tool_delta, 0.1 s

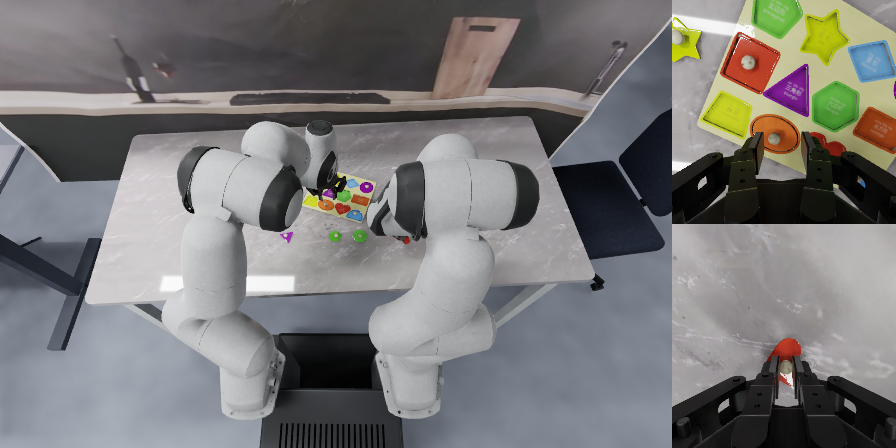R 196 1094 579, 0 100 0, -63 0 -78, 12. L -55 1066 717, 2 100 1, 99 -2 13, 34. Camera 1121, -2 87 49, 100 2 0

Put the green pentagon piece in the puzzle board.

R500500500500500500488 L432498490502499500508
